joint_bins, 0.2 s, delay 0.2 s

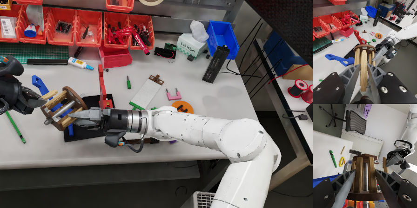R joints 18 -65 -57 -85 -26 -22 -69, 418 111 180, -10 99 8, -25 -11 96, 46. L joints 75 52 -81 -117 -120 32 -38, 398 186 269, 44 -53 -73, -65 -74 15, 15. Camera -15 -8 858, 60 -15 -79, 0 -98 18

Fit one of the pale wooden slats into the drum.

128 128 128 128 128 128 128 0 137 128 122 127 123 123 136 0
